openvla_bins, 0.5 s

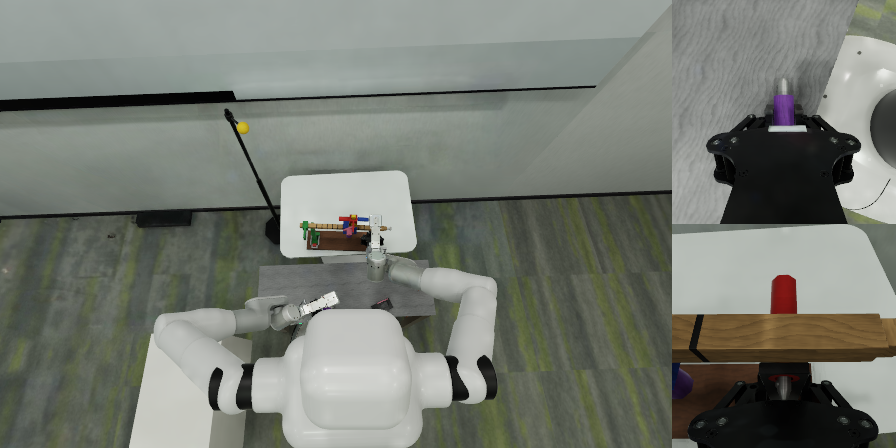R 143 46 1352, 5 -39 92, 100 4 -3, 24. L -41 330 1292, 47 14 87, 40 85 -35, 19. Camera 1368, -2 -38 -93

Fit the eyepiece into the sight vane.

128 128 128 128 128 128 0 121 107 99 145 129 138 0
